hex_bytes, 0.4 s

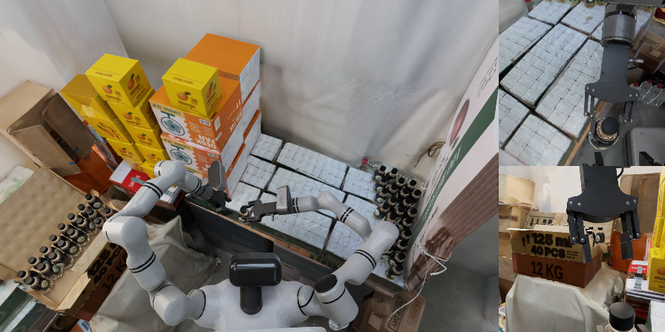R -38 1101 486, -92 39 5, 5 -1 100, 41. L -102 1023 478, 47 88 6, 11 1 -99, 46. Camera 1303, -2 84 54, 100 2 0

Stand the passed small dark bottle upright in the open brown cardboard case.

8367C88708757F27DAFE186680E8327AD80387947C
